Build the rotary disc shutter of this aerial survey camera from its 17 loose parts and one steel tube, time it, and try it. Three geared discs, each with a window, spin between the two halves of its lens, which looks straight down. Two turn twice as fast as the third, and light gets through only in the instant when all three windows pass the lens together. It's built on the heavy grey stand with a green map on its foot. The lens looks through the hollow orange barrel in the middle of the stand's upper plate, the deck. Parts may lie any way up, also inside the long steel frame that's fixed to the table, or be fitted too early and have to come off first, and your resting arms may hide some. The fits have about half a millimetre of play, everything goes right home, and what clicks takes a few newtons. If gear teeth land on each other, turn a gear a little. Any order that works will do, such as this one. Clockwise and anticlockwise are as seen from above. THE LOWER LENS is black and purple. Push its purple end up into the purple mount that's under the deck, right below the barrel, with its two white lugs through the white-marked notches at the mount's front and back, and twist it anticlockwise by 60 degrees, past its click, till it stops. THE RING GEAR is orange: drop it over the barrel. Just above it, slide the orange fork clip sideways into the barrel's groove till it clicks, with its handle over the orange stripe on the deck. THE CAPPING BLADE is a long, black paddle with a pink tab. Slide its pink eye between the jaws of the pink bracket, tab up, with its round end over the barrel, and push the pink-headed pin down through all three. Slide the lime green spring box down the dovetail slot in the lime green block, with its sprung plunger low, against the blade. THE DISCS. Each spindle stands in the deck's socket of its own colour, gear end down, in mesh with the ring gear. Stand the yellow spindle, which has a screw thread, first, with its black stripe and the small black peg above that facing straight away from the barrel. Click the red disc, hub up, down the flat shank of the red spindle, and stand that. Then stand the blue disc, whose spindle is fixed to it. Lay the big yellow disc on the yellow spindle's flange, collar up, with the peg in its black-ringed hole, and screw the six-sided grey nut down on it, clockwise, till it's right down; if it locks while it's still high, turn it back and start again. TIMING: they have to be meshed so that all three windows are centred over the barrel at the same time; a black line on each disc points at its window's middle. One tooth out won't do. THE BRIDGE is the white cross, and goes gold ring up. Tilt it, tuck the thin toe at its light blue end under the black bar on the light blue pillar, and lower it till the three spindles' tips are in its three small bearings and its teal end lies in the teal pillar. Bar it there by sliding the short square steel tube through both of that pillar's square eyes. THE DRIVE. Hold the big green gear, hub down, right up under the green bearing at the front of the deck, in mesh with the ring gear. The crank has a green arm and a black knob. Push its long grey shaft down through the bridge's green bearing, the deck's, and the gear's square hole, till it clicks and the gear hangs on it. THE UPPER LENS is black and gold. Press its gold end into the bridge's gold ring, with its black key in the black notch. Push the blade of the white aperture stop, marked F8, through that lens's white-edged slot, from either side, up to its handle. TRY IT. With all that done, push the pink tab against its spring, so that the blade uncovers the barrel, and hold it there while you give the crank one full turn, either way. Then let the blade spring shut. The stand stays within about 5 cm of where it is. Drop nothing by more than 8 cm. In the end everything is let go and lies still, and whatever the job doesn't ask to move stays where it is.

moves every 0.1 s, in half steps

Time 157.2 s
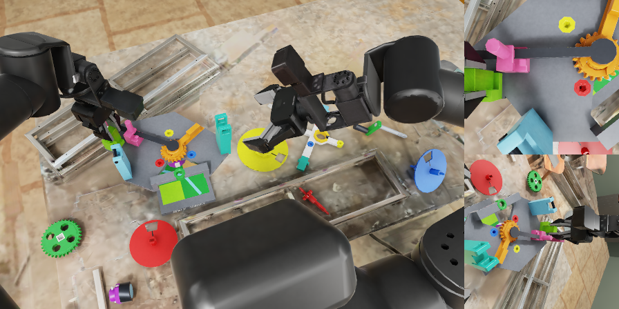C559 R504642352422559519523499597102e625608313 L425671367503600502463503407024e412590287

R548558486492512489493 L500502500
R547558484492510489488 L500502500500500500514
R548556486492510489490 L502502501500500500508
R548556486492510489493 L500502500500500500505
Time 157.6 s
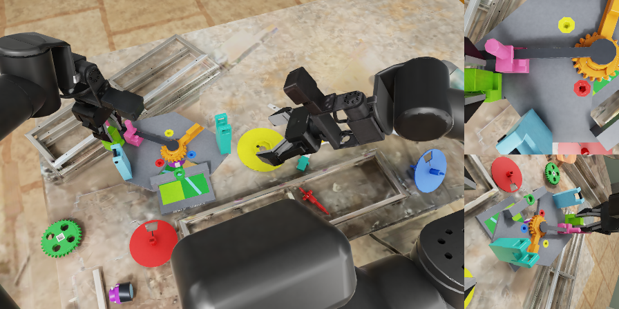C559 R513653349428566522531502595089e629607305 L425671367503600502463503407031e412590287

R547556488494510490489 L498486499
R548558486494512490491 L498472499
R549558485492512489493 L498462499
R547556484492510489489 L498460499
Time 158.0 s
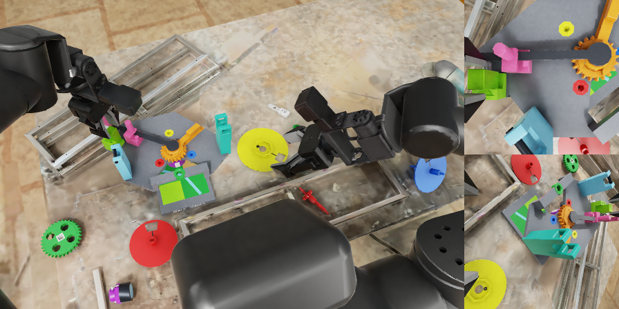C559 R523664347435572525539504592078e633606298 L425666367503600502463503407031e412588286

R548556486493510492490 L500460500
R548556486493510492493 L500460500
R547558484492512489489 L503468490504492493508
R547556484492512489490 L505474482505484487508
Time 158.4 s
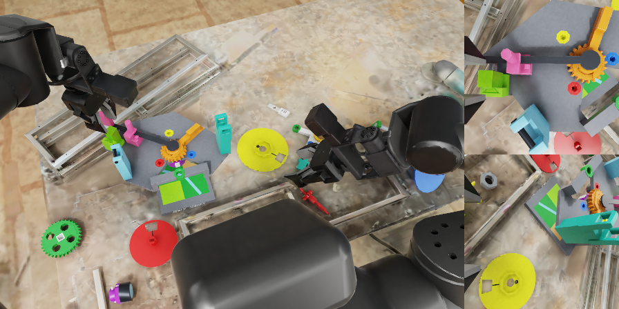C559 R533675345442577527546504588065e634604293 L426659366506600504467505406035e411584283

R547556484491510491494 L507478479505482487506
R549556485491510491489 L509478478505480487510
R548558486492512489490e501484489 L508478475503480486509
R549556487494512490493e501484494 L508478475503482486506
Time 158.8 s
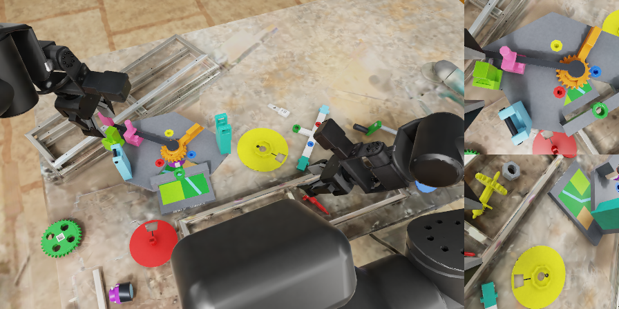C559 R543686343450582527553505584053e635602289 L427655361516598508482511402046e405580276

R550558486492510489500 L508480475506482485510
R551558484492512489500 L508480475506482485509
R548556486492512489500 L508480475505482487505
R550558486492512489500 L510480476505482487510
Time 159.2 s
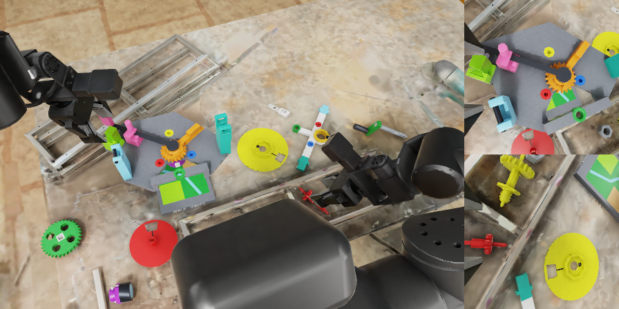C559 R553698341458587527560505580052e635601288 L429652356524596514497515401056e400578267

R549558487494512490500 L509480473504482484509
R549556485491510491500 L508482475504482484506
R529534488494506495500 L511480470505478482510
R509512496 L514476464506474480509
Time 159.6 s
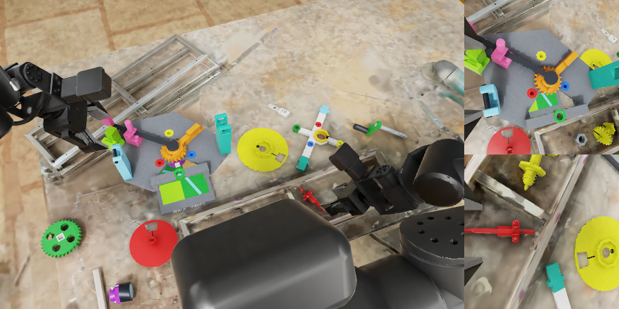C559 R560706339464590526565504576052e635602289 L431648351534592522515518403068e395578258

L513474462507472479514
L514476460507472479510
L514478460507472479514
L515478463507474479510
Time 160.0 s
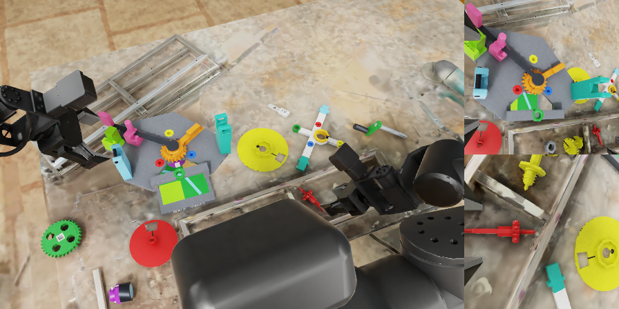C559 R560706339464590526565504576052e635602289 L434644343542584534539518409085e390581244

L514480464507474479514
L514482464507472479510
L515484463507472479514
L514484464508474480510
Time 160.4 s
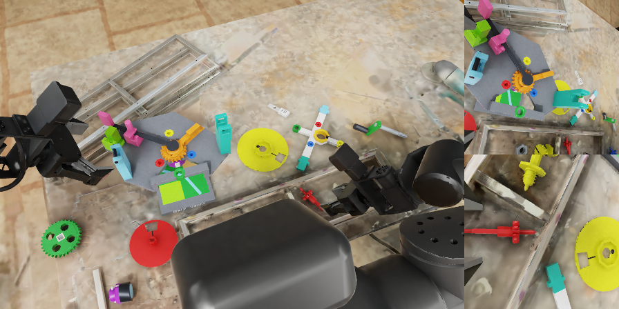C559 R560706338464590526565504576052e635602289 L436641336545575547560514421101e386587232

L513486466507474477508
L514488469507474479500
L507492481504484488500
L508494484504488488500
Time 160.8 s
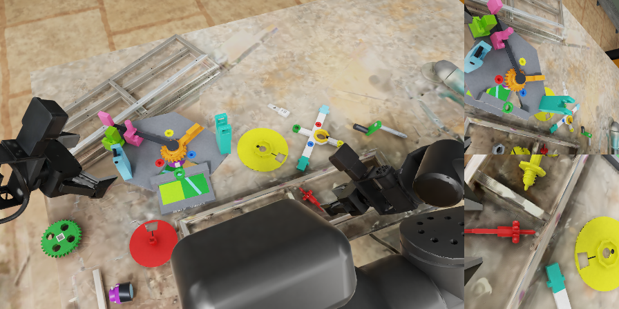C559 R560706338464590526565504576052e635602289 L438639331546568557573508432106e384596223

L506494485505484487500
L507496483505484487500
L506496489504490493500
L506498489502490492500
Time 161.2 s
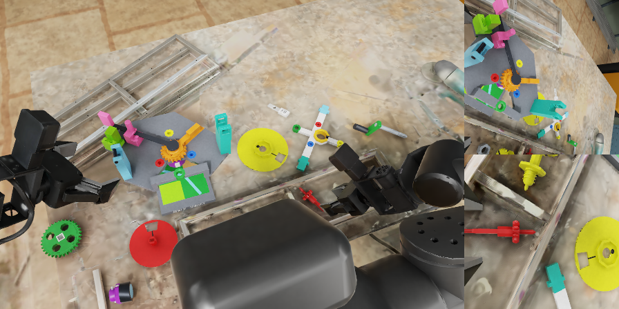C559 R560706338464590526565504576052e635602289 L439639328545563564580504440106e384602217

L505498487503486490500
L506498485504486488500
L506498488504488488500
L504498493503494495500
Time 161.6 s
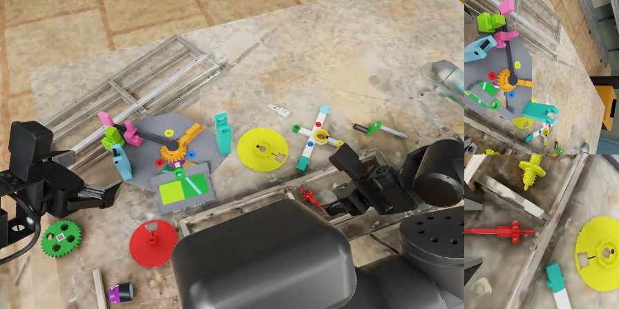C559 R560706338464590526565504576052e635602289 L440639326543558569585499448106e384609213

hold
hold
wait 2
R496498498494502486500
R492496498485502472500
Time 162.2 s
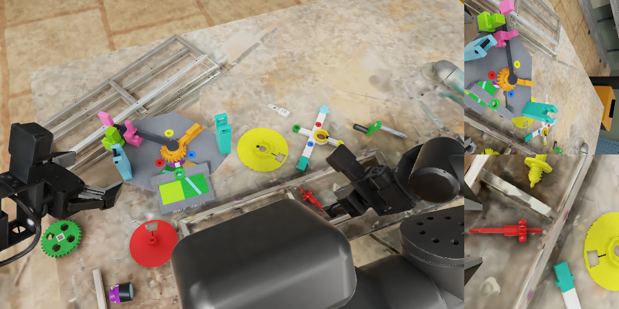C559 R561707337472594522567503574052e634604292 L440639325543558569585499448106e384609213

R481488506485500472500
R483488511488500471500
R488492510493498483500
R488494510
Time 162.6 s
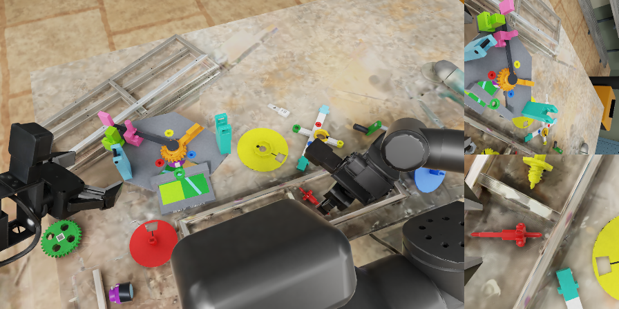C559 R559706338488598514567498574052e630612304 L440639325543558569585499448106e384609213

R500496504
hold
hold
R498516504499500502481
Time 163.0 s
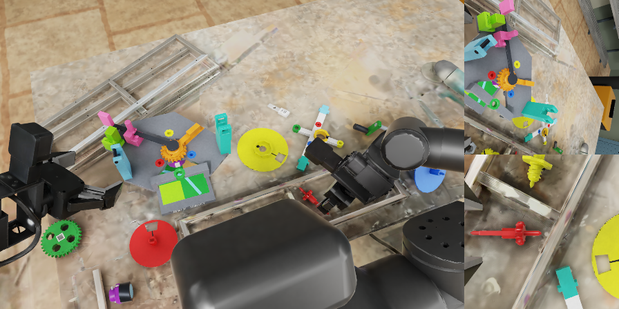C559 R559706338487598514567498574049e630612304 L440639325543558569585499448106e384609213

R496532507499500502481
R497526501499500502488
R496522498
R498524499
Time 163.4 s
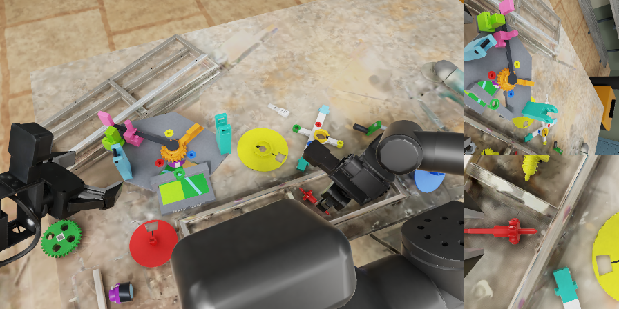C559 R558711340487598515567498574034e629614306 L440639325543558569585499448106e384609213

R496520498
R496518498
R497516501
R499516497
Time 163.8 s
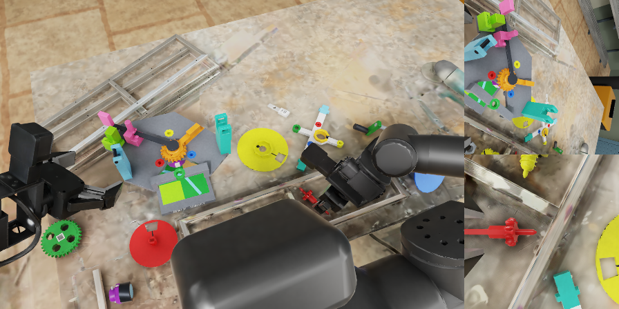C559 R557714340487598515567498574034e628615307 L440639325543558569585499448106e384609213

R498516499
R498512499
R498510499
R498510499
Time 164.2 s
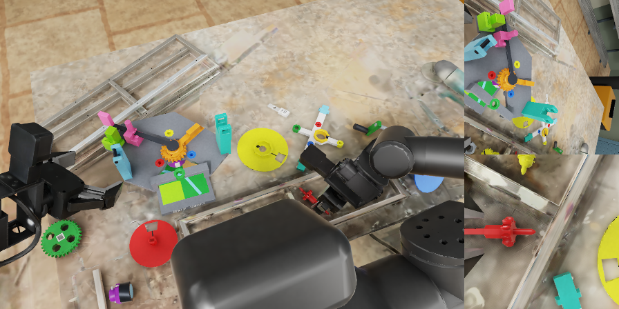C559 R557717340487598515567498574034e628616308 L440639325543558569585499448106e384609213

R499506497497500501466
R499502497497500501466
R501502498500500500479
R501502498500500500495
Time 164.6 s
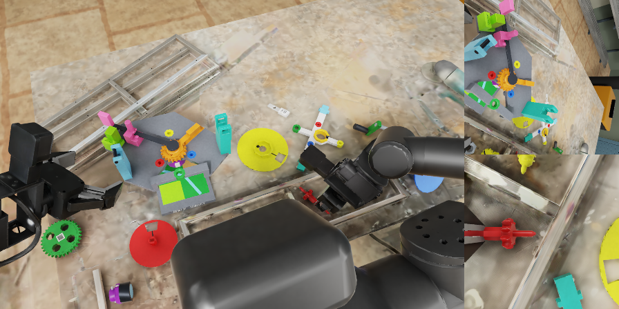C559 R557717340486598514567499574006e628617308 L440639325543558569585499448106e384609213

R499500497500500500495
R499500497500500500495
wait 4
R500476500
R500450500
R493454510504482497495
R484470510506466497495
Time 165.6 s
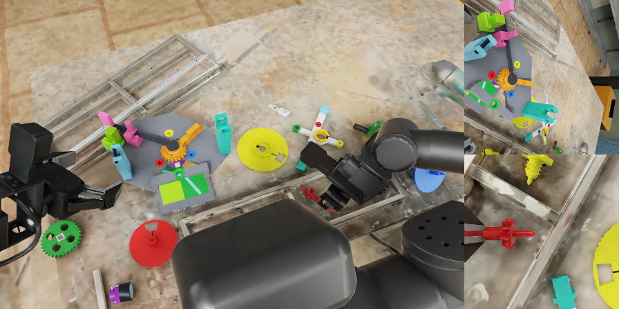C559 R557711339487598513560498580006e628615307 L440639325543558569585499448106e384609213

R477476506505462498495
R477476506505462498495
R478478507506464497495
R477478506505464496495
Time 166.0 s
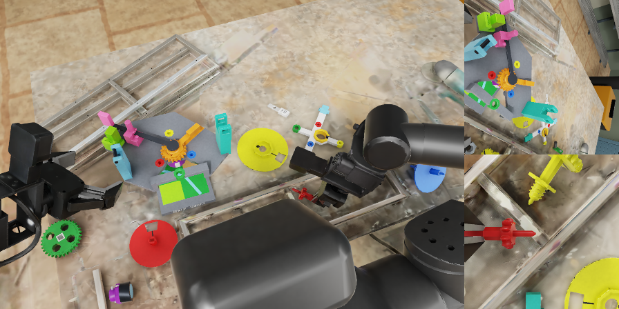C559 R553707339486598511536494593006e625616311 L440639325543558569585499448106e384609213

R475474505505462496495
R472470506506462497495
R470468505506462497495
R468466506504462497495
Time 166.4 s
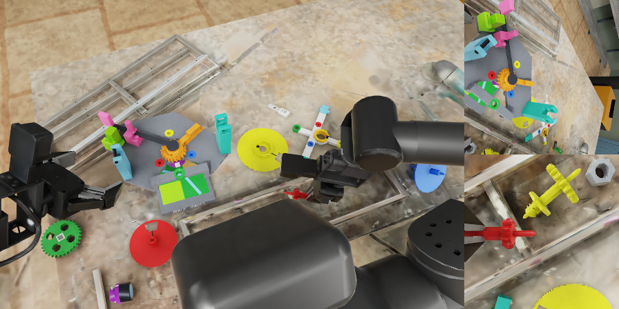C559 R548702340486599510509491599006e622617315 L440639325543558569585499448106e384609213

R466466505504462497495
R467466503506462497495
R466466500505462496495
R466464500505462496495
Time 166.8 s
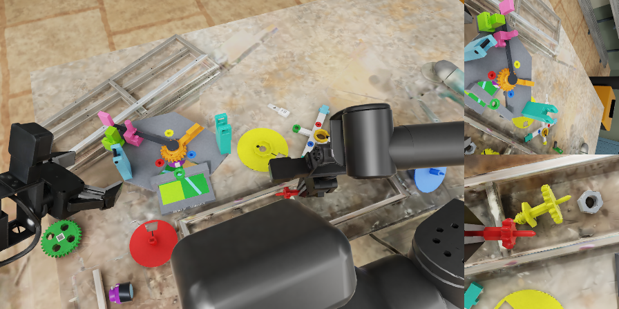C559 R541695340487599509481489597006e619616319 L440639325543558569585499448106e384609213

R465464502505462496495
R465464502505462496495
R465462502506462497495
R465462502505462496495
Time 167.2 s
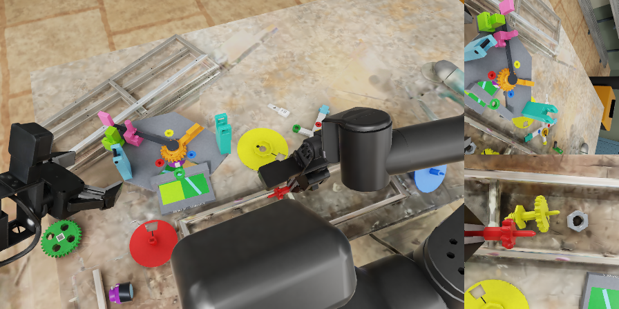C559 R534688340487599508454487588006e616613323 L440639325543558569585499448106e384609213

R464460504505462496495
R464460508506462497495
R464460508506464497495
R464460508505464496495
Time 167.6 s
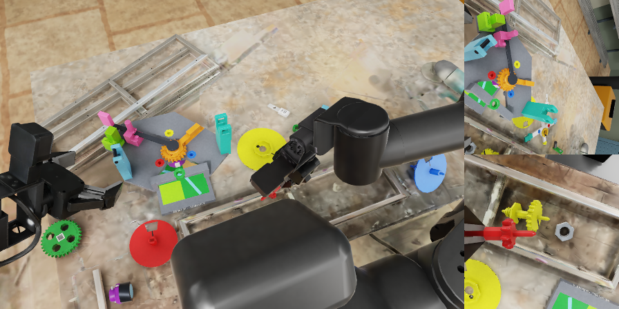C559 R526681339488599507431487571006e613608327 L440639325543558569585499448106e384609213

R463458510505464496495
R462458512506464497495
R461458509506462497495
R463458510506464497495e477492518
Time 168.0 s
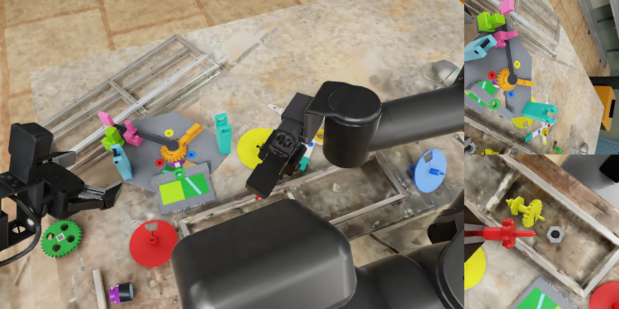C559 R519673340490599506413488548006e608604330 L440639325543558569585499448106e384609213

R462458512506464497495e475492518
R460460508504464497494
R460460508505464498494
R460458511506464497494
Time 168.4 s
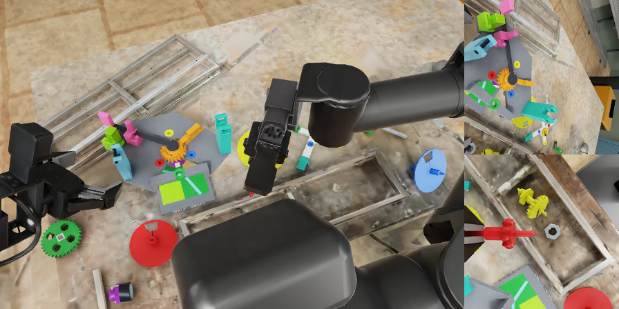C559 R512665340491599506403490522007e602602334 L440639325543558569585499448106e384609213

R456454511514468498494
R449450512521472502494
R448450509529476506494
R447450511533482510494
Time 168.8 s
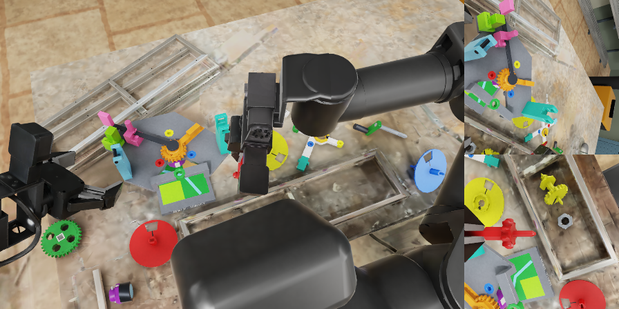C559 R503658342488598518401488503007e595598337 L440639325543558569585499448106e384609213

R449454507535484511494
R450456506535486511494
R451460504535486511494e467490512
R451464504535486511494e465492511
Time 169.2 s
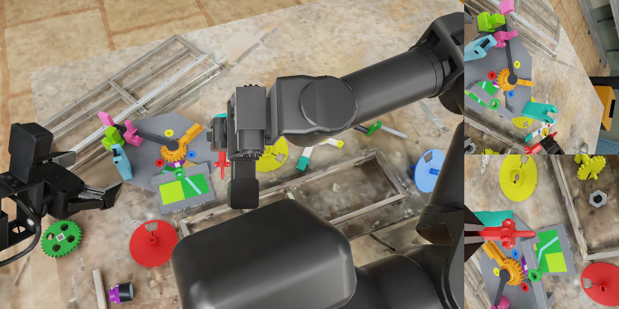C559 R491648344476587543403480486007e588593339 L440639325543558569585499448106e384609213

R452472502533486510494
R453476505534486509494
R454480506534486509494
R454482506533484510494
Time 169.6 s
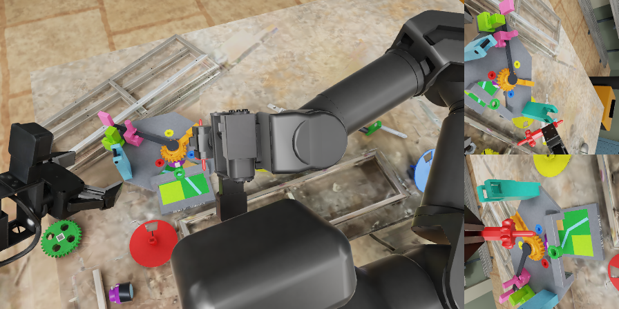C559 R481643346464572560407478471007e581591341 L440639325543558569585499448106e384609213

R456490507533484510494
R458496507534486509494
R459504506532486508494
R460508508532488508494
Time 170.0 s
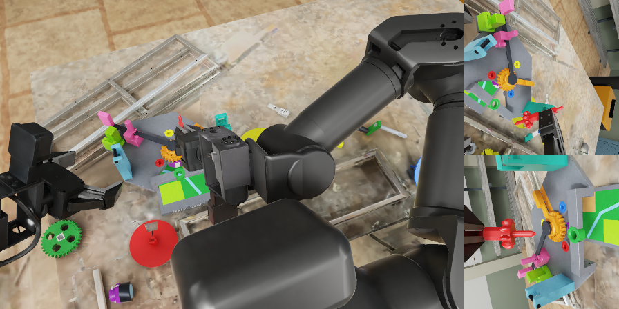C559 R472642347452551571413481455007e573592343 L440639325543558569585499448106e384609213

R460518511531488509494e460532511
R461528509531488509494e462540512
R465540511530488507494
R462546512532488508494
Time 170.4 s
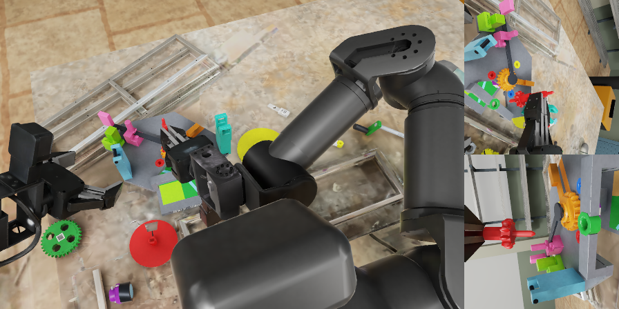C559 R463646349441528576420487442007e565599345 L440639325543558569585499448106e384609213

R466552514530488507494
R473556513526490507494
R480542512518494505494
R485536508512496502494
